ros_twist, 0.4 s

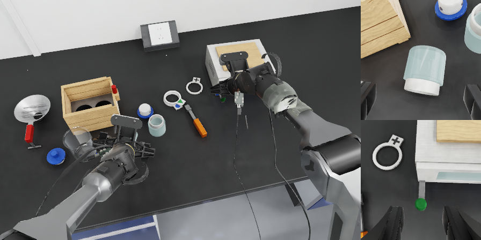R 540 -243 120, 58 1 -82, 2 -100 0, 34. L 444 97 82, 69 -1 -72, -28 -93 -26, 80. Camera 18 34 778, 55 -13 -82, -23 -97 0

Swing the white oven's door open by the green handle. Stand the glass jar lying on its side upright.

right_twist: {linear: {x: 0.030, y: 0.001, z: -0.069}, angular: {x: 0.00, y: 0.02, z: 0.01}}
right_gripper: {position: 0.034}
left_twist: {linear: {x: 0.059, y: 0.007, z: -0.079}, angular: {x: -0.01, y: 0.00, z: 0.00}}
left_gripper: {position: 0.080}
